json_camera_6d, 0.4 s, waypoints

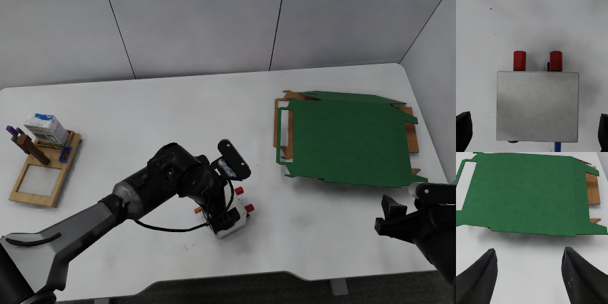R 297 85 608, 0 -38 92, 100 0 0, 49. L -20 93 736, 25 31 92, 48 78 -40, 99. Camera 845, 0 -45 -89
{"right": {"position": [0.297, 0.085, 0.608], "rotation": [-0.002, -0.924, -0.383, 1.000, -0.001, -0.003], "gripper": 0.049}, "left": {"position": [-0.020, 0.093, 0.736], "rotation": [0.839, -0.542, -0.042, 0.484, 0.780, -0.395], "gripper": 0.099}}

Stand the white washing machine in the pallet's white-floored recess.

{"right": {"position": [0.298, 0.082, 0.610], "rotation": [0.005, -0.916, -0.400, 1.000, 0.007, -0.002], "gripper": 0.050}, "left": {"position": [-0.024, 0.097, 0.738], "rotation": [0.845, -0.535, -0.016, 0.484, 0.777, -0.402], "gripper": 0.099}}
